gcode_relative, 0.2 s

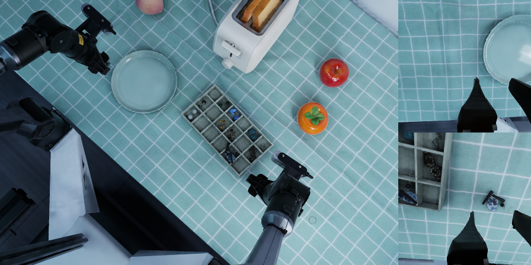R 241 -258 52, -4 -1 -100, 11 -99 1, 60. L 214 289 122, 23 -1 -97, -4 -100 0, 49. Camera 113 -146 1030, 14 13 -98, 66 -75 -1

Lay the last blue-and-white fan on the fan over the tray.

T1 G91 G1 X-0.6 Y-3.4 Z-4.5 A0.0 B-0.1 C-0.2 S60.1
T2 G91 G1 X0.0 Y0.0 Z0.0 A0.0 B0.0 C0.0 S49.9
